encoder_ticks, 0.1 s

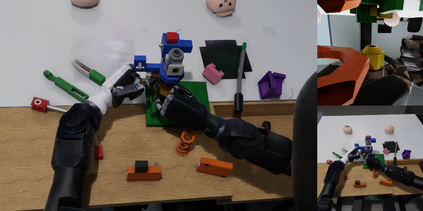R joints -46 -22 64 10 -123 9 -7, 518 28 116, 97 19 -11, -20 98 -3, 39, tips -3 91 169, -5 149 186, -16 93 120, -33 96 122, -55 97 120. L joints -34 15 -4 27 -28 6 -33, 527 67 155, -14 -95 27, 99 -15 -2, 16, tips 0 114 157, 0 155 167, 8 104 106, 27 105 107, 46 109 110. Camera 3 195 849, 53 -16 -83, -9 -99 13
1526,1797,2774,2160,654,2145,1970,39,-3,91,169,-5,149,186,-16,93,120,-33,96,122,-55,97,120,1657,2214,2000,2353,1735,2118,1677,16,0,114,157,0,155,167,8,104,106,27,105,107,46,109,110

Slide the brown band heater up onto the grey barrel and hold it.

1507,1779,2748,2246,687,2154,1765,0,-3,91,170,-5,148,186,-16,93,120,-33,96,122,-55,97,120,1657,2210,1997,2355,1734,2113,1675,0,0,114,157,0,156,167,8,104,106,27,105,107,46,109,110
